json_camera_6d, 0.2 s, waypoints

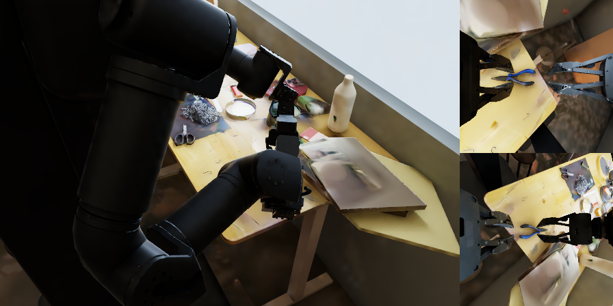R 122 142 925, 6 30 95, 99 9 -9, 21. L 138 91 1030, -5 97 24, -99 -7 9, 28. Camera 783, 0 -74 -68
{"right": {"position": [0.122, 0.142, 0.925], "rotation": [0.111, -0.949, 0.294, 0.992, 0.088, -0.090], "gripper": 0.021}, "left": {"position": [0.138, 0.091, 1.030], "rotation": [-0.107, 0.230, -0.967, -0.993, -0.074, 0.092], "gripper": 0.028}}

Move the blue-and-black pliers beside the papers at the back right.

{"right": {"position": [0.122, 0.141, 0.925], "rotation": [0.111, -0.950, 0.292, 0.992, 0.088, -0.090], "gripper": 0.021}, "left": {"position": [0.139, 0.093, 1.032], "rotation": [-0.111, 0.230, -0.967, -0.992, -0.076, 0.096], "gripper": 0.000}}
